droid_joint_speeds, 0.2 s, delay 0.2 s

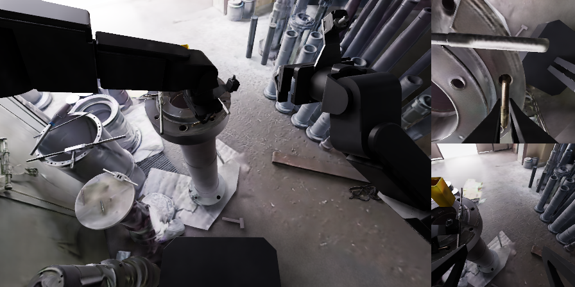R joints -26 31 42 -126 -18 -42 69, 553 -148 503, 85 17 -50, 20 -98 0, 89. L joints 77 -21 -107 85 82 8 -68, 555 60 341, 0 0 -100, -87 -50 0, 10. Torso joints 0. Base. Camera 217 23 784, 50 0 -86, 1 -100 0

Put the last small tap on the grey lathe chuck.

[0.00, 0.00, 0.00, 0.00, 0.00, 0.00, 0.00, 0.10, 0.00, 0.00, 0.00, 0.00, 0.00, 0.00, 0.00, 0.80, 0.000, 0.000, 0.000, 0.00]
